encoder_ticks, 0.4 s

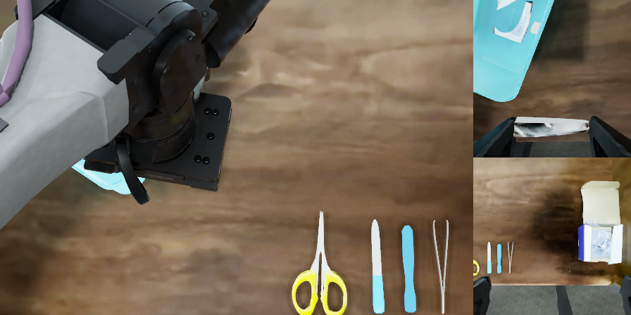R joints 15 75 92 -80 8 13, 275 -260 309, 46 -2 -89, -1 -100 2, 90. L joints -34 118 101 -76 -6 -25, 331 110 122, 3 11 -99, -14 -98 -11, 51. Camera 148 -2 700, 30 8 -95, 2 -100 -8
2217,2902,3094,1138,2137,2197,90,1663,3387,3202,1187,1979,1758,51

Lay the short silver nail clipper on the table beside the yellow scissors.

2217,2902,3094,1138,2137,2197,90,1615,3365,3150,1227,2004,1980,45
